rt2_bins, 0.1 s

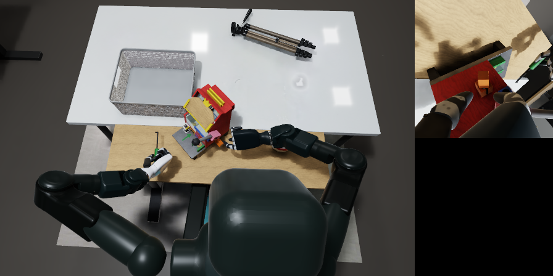R 431 -2 143, 18 68 -71, -55 66 50, 26, tips -30 58 214, -22 100 207, -28 67 143, -46 80 131, -69 90 130. L 385 289 76, 67 23 -70, 6 -96 -26, 17, tips 8 74 218, 2 113 213, 16 73 152, 34 84 140, 58 94 142. Camera 22 49 1137, 39 3 -92, 3 -100 -1

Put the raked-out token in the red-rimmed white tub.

0 128 128 128 128 128 128 169 128 128 128 128 128 128 128 128 128 128 128 128 128 128 128 121 122 130 127 127 113 255 128 128 128 128 128 128 128 128 128 128 128 128 128 128 128
